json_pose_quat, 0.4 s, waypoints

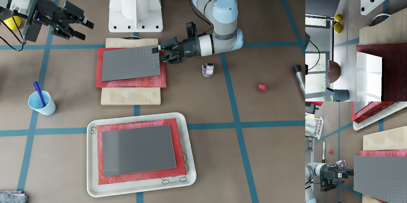R 325 -163 227, 5 81 -59, -3 -59 -81, 66. L 327 78 94, -1 -95 -31, 0 31 -95, 60. Camera 850 2 799, -41 7 -91, 6 100 5
{"right": {"position": [0.325, -0.163, 0.227], "rotation": [0.454, -0.891, 0.023, -0.016], "gripper": 0.066}, "left": {"position": [0.327, 0.078, 0.094], "rotation": [0.002, -0.004, -0.809, 0.588], "gripper": 0.060}}

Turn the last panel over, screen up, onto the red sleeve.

{"right": {"position": [0.327, -0.171, 0.193], "rotation": [0.360, -0.933, 0.014, -0.009], "gripper": 0.065}, "left": {"position": [0.328, 0.071, 0.063], "rotation": [0.001, -0.003, -0.904, 0.427]}}
